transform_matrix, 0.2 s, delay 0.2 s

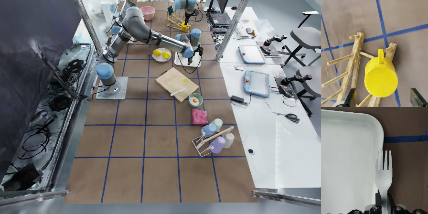R 702 -108 53, 0 1 -100, -3 -100 -1, 13. L 709 435 148, 0 51 -86, -21 -84 -50, 78. Camera 423 -1126 1010, 1 49 -87, 100 0 1
right matrix: 0.999 -0.035 0.001 0.702 -0.035 -0.999 0.006 -0.108 0.001 -0.006 -1.000 0.053; gripper: 0.013
left matrix: 0.979 -0.206 0.001 0.709 -0.177 -0.842 0.509 0.435 -0.104 -0.499 -0.861 0.148; gripper: 0.078

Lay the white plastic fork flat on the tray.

right matrix: 0.990 -0.143 -0.003 0.708 -0.143 -0.990 0.002 -0.056 -0.003 -0.002 -1.000 0.045; gripper: 0.000
left matrix: 0.979 -0.204 0.001 0.709 -0.176 -0.842 0.511 0.435 -0.104 -0.500 -0.860 0.148
